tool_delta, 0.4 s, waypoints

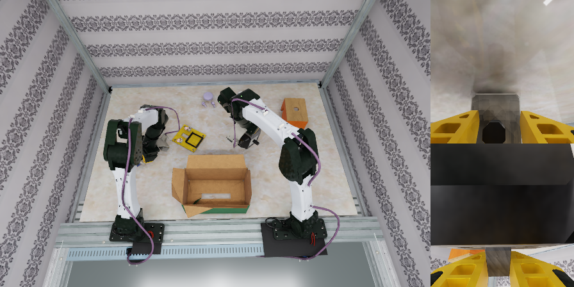R 135 803 531, 35 89 29, -72 5 69, 15. L -327 925 454, -44 83 -35, 60 -2 -80, 32. Camera 956, -1 87 49, 100 1 0

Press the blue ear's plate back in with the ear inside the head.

R499500499500500501485 L500498497501500501501
